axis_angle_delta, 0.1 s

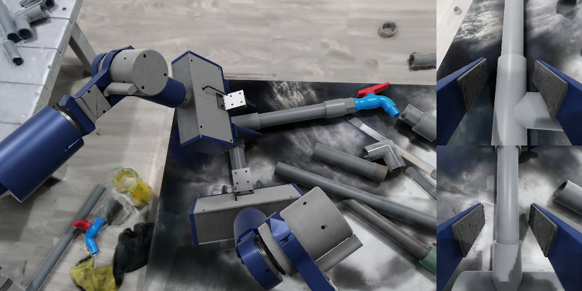R 483 110 26, 48 12 -87, 24 -97 0, 53. L 624 109 23, 21 -57 -80, -97 -25 -8, 54. Camera 295 74 661, 39 13 -91, 11 -99 -9

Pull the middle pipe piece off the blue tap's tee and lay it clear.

right position: 0.0 0.2 0.1; rotation: 0.00 -0.65 0.76 0.6; gripper: 1.0
left position: 0.0 -0.1 -0.1; rotation: 0.97 0.09 -0.21 0.1; gripper: 1.2
